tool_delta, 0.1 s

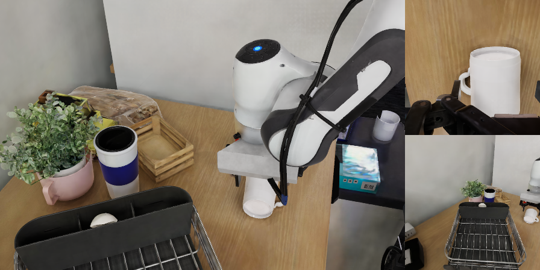R 120 668 621, 10 99 8, -95 7 29, 88. Camera 736, 0 64 76, 100 0 0

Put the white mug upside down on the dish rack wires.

R512497506492467496499
